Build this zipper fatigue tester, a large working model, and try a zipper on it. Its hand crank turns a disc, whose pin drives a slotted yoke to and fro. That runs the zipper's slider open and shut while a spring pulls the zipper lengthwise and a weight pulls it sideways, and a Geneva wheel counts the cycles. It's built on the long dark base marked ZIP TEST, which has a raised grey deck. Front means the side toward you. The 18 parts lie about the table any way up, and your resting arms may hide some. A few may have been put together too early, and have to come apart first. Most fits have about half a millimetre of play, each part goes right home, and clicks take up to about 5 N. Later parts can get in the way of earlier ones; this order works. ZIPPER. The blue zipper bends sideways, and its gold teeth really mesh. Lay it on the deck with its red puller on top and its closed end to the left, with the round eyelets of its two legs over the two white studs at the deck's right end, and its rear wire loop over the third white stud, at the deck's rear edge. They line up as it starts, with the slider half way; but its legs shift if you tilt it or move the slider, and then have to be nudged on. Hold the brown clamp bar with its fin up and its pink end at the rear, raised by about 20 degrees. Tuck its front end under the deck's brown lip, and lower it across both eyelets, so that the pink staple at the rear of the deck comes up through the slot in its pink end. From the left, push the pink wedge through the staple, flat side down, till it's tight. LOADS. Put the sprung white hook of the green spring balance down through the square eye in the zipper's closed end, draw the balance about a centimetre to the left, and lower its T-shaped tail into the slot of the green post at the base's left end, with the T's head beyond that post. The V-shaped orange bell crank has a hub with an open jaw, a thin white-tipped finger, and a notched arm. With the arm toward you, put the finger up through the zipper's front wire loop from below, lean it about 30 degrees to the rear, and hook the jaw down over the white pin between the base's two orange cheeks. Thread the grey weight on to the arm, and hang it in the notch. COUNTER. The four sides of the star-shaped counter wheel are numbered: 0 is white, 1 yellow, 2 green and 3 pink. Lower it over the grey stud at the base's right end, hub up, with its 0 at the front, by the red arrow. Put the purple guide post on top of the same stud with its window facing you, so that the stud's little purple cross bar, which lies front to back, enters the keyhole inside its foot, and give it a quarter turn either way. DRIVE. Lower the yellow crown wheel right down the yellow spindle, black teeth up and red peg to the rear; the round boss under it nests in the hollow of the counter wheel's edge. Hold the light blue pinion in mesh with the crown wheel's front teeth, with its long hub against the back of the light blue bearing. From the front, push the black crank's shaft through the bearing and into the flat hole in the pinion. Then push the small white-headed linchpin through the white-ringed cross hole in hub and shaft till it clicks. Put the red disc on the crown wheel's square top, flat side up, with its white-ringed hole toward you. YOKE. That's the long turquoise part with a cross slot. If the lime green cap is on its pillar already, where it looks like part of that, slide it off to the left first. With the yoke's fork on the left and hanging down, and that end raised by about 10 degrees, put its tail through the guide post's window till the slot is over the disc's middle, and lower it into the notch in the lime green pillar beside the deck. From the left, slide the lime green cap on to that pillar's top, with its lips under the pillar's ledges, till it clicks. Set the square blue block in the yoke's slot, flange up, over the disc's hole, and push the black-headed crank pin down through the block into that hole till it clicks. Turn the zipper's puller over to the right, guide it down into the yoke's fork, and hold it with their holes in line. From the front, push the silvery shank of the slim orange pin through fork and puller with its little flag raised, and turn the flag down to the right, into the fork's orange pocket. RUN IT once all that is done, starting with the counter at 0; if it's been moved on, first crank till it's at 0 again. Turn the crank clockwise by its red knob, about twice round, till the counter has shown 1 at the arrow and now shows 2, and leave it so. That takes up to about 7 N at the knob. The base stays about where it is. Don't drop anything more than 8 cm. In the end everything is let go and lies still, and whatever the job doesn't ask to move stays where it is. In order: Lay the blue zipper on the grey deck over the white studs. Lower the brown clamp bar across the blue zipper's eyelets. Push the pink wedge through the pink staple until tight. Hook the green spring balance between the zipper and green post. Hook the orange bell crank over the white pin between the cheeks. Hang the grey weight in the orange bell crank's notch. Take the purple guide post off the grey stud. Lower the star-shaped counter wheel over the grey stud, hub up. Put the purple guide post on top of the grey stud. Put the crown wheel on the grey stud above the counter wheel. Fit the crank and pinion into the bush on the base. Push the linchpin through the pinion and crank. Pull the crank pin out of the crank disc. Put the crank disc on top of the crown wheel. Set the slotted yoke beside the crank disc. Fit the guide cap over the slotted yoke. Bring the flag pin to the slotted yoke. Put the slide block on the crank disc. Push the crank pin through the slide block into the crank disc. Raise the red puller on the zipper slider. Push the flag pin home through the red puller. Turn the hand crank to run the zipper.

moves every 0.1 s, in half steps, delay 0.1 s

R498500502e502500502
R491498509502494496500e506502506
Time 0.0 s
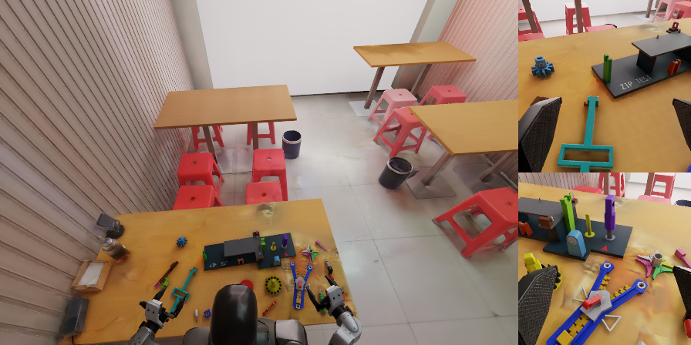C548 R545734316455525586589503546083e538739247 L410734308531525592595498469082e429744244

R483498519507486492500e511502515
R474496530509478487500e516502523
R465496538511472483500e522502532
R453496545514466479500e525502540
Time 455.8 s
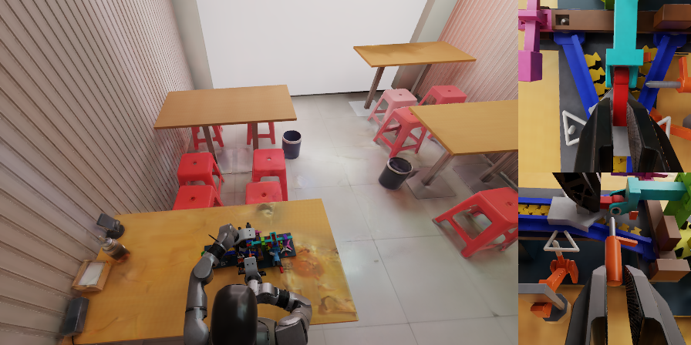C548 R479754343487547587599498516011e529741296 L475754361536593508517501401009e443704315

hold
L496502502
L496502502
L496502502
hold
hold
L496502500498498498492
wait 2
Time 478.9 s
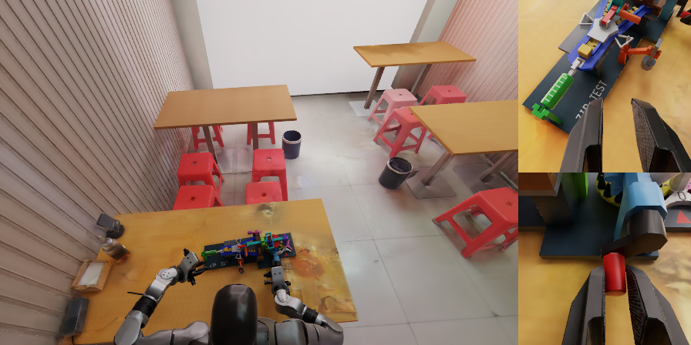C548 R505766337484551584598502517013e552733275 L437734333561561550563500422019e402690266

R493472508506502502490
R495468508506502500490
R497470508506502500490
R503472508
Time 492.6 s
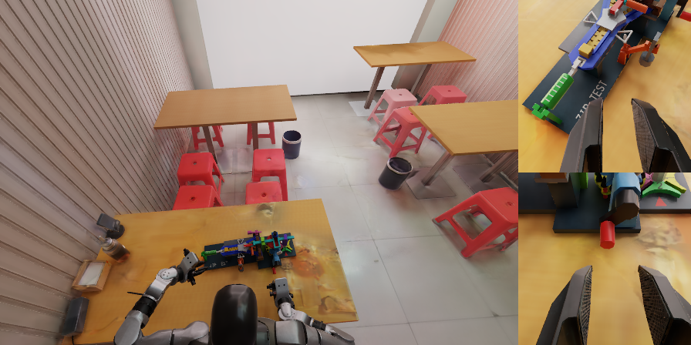C548 R509760324485552584599502516032e557725267 L437734333561561550563500422019e402690266

hold
hold
hold
hold
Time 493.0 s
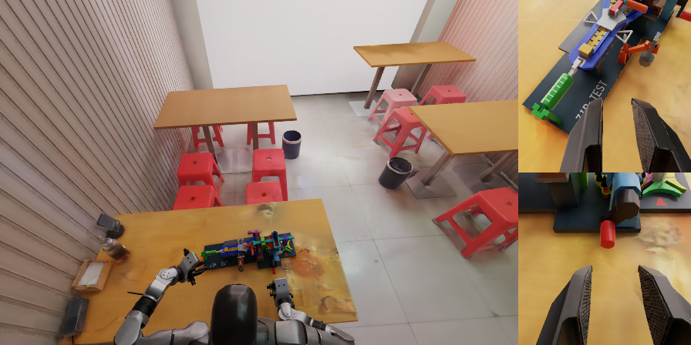C548 R509760324485552584599502516032e557725267 L437734333561561550563500422019e402690266

hold
hold
hold
hold
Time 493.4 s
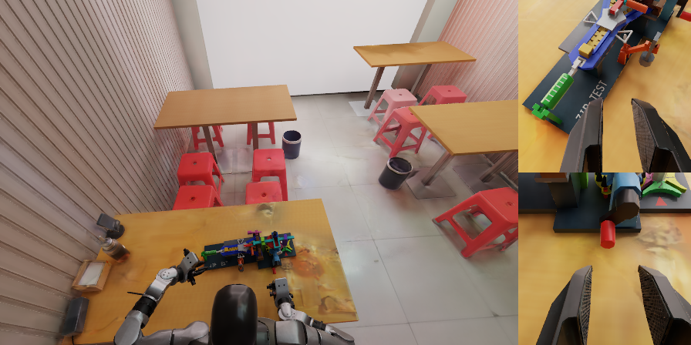C548 R509760324485552584599502516032e557725267 L437734333561561550563500422019e402690266

done
